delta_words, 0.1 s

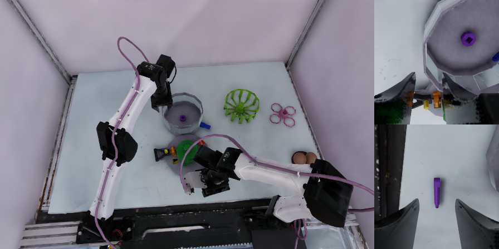R 94 868 231, -24 97 -8, -32 0 95, 44. L -112 798 532, -3 96 28, 99 0 13, 32. Camera 923, -1 87 49, 100 1 0

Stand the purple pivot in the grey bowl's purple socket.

R left 2 down 9 tipaway 0 close 1 L down 4 near 1 tipnear 1 open 1
